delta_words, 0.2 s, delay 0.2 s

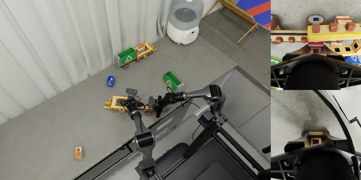R 140 1245 607, -38 92 6, -15 0 -99, 31. L -26 1206 630, 6 87 49, -99 -1 13, 31. Camera 1302, 0 85 52, 100 0 0

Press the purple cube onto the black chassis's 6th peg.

R up 1 near 1 tipaway 0 close 31 L right 1 down 19 near 10 tipnear 3 cw 4 tipright 3 close 31
